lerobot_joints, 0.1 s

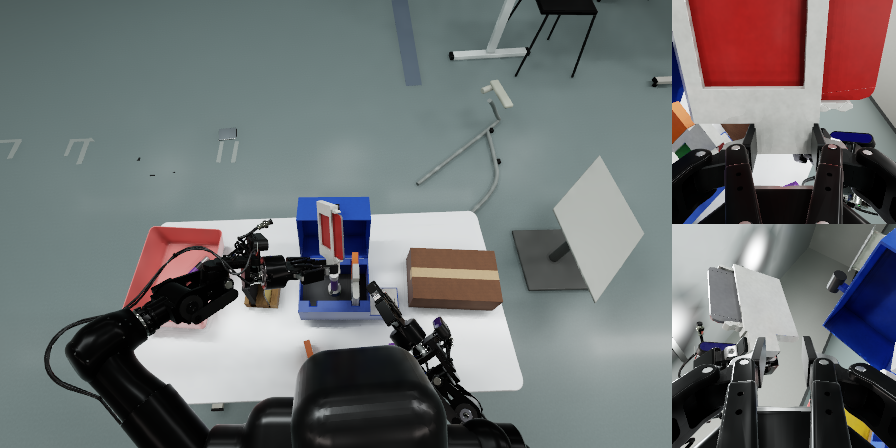R joints -12 -16 59 115 -94 -8 18, 344 -88 282, 78 56 28, 45 -19 -87, 32. L joints -93 48 14 -94 47 -19 -27, 386 14 321, 20 -92 -32, -61 -38 69, 45. Camera 32 2 1157, 49 -1 -87, -3 -100 -1
{"right_j1.pos": -12.1, "right_j2.pos": -16.0, "right_j3.pos": 59.2, "right_j4.pos": 114.6, "right_j5.pos": -93.9, "right_j6.pos": -7.9, "right_j7.pos": 18.3, "right_grip.pos": 37, "left_j1.pos": -92.7, "left_j2.pos": 47.7, "left_j3.pos": 14.0, "left_j4.pos": -93.7, "left_j5.pos": 46.8, "left_j6.pos": -18.6, "left_j7.pos": -26.9, "left_grip.pos": 51}

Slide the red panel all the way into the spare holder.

{"right_j1.pos": -12.3, "right_j2.pos": -15.5, "right_j3.pos": 58.6, "right_j4.pos": 114.2, "right_j5.pos": -80.4, "right_j6.pos": -2.1, "right_j7.pos": 20.6, "right_grip.pos": 41, "left_j1.pos": -84.0, "left_j2.pos": 48.3, "left_j3.pos": 8.3, "left_j4.pos": -92.9, "left_j5.pos": 40.4, "left_j6.pos": -22.4, "left_j7.pos": -32.6, "left_grip.pos": 0}
